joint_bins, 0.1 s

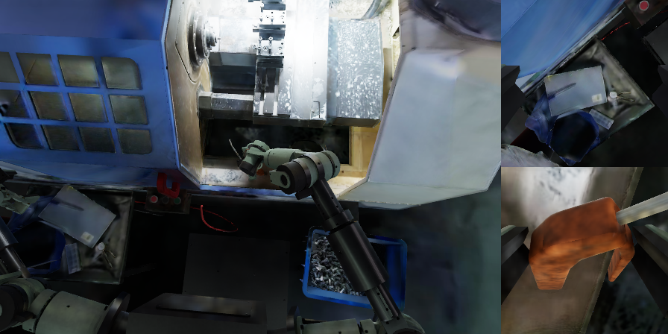R joints 2 106 -53 -57 -43 -28 137, 492 -33 99, 5 18 -98, 95 29 10, 63. L joints -1 34 -83 -120 -137 141 -63, 279 515 583, 23 -5 -97, -63 -77 -10, 75. Camera 196 -113 1340, 23 5 -97, 8 -100 -3

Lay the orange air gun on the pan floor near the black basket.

125 129 130 135 128 124 125 159 128 128 128 128 128 128 128 255
